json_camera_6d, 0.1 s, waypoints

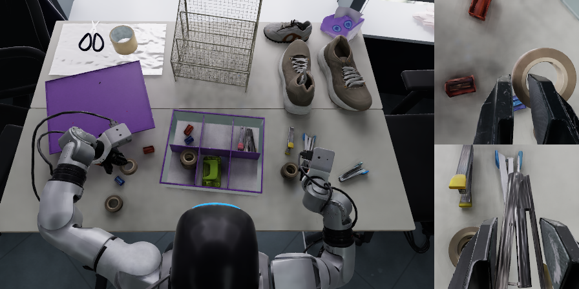R 268 55 826, 22 -39 89, 96 25 -13, 30. L -261 44 819, 36 29 88, 56 69 -46, 10. Camera 851, 1 -41 -91
{"right": {"position": [0.268, 0.055, 0.826], "rotation": [0.170, -0.885, -0.434, 0.960, 0.248, -0.129], "gripper": 0.030}, "left": {"position": [-0.261, 0.044, 0.819], "rotation": [0.746, -0.660, -0.089, 0.558, 0.693, -0.457], "gripper": 0.010}}

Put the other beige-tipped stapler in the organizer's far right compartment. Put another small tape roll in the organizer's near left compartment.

{"right": {"position": [0.238, 0.037, 0.833], "rotation": [0.118, -0.902, -0.415, 0.977, 0.179, -0.113], "gripper": 0.000}, "left": {"position": [-0.236, 0.042, 0.814], "rotation": [0.772, -0.624, -0.123, 0.505, 0.719, -0.477], "gripper": 0.000}}
